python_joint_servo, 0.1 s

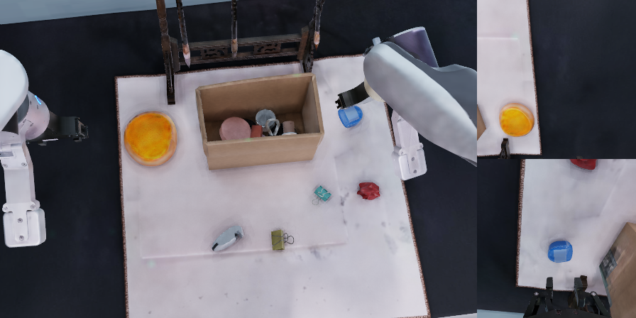R joints 92 20 -121 -49 -54 -51 13, 608 -173 83, 27 8 -96, -28 96 0, 29. L joints -107 50 113 -82 24 -50 -56, 513 297 198, 22 0 -97, -5 100 -1, 44. Camera 170 48 999, 35 -1 -94, -4 -100 0
right.servo_j([1.607, 0.350, -2.112, -0.849, -0.943, -0.892, 0.225])
right.gripper.move(0.029)
left.servo_j([-1.872, 0.866, 1.977, -1.436, 0.420, -0.870, -0.979])
left.gripper.move(0.044)

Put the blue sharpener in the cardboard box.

right.servo_j([1.588, 0.344, -2.117, -0.838, -0.955, -0.879, 0.213])
right.gripper.move(0.030)
